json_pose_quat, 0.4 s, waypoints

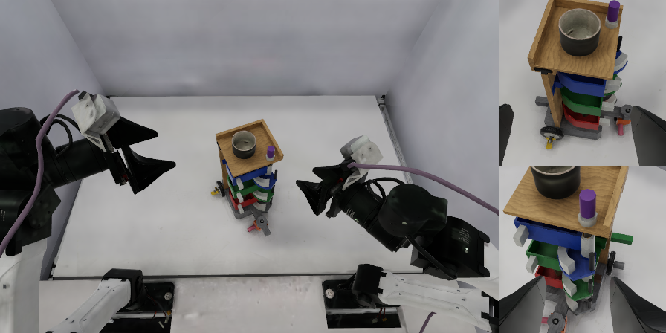R 167 -119 365, 77 62 -15, 62 -78 0, 42. L 193 163 431, 53 -84 -16, -85 -53 -1, 78. Camera -109 9 852, 53 -2 -85, -2 -100 1
{"right": {"position": [0.167, -0.119, 0.365], "rotation": [0.217, -0.715, -0.248, -0.616], "gripper": 0.042}, "left": {"position": [0.193, 0.163, 0.431], "rotation": [0.309, 0.664, -0.373, 0.569], "gripper": 0.078}}

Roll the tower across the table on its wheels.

{"right": {"position": [0.168, -0.118, 0.365], "rotation": [0.218, -0.714, -0.247, -0.618]}, "left": {"rotation": [0.309, 0.665, -0.372, 0.570]}}
